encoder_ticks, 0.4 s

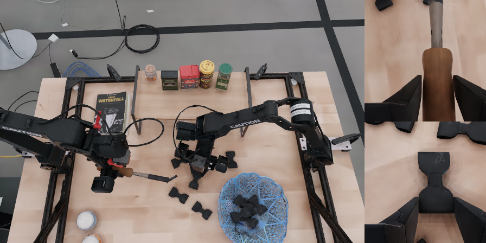R joints -7 122 82 -41 -31 -73, -39 -35 24, -50 17 -85, 36 93 -2, 33. L joints -11 67 54 -56 5 -4, -64 213 156, -15 -34 -93, -98 14 11, 30. Camera -306 22 1033, 42 0 -91, -2 -100 0
1974,3437,2977,1578,1696,1216,33,1925,2815,2665,1409,2108,1998,30

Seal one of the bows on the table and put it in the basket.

2027,3297,2873,1726,1798,1621,21,1925,2815,2665,1409,2108,1998,0
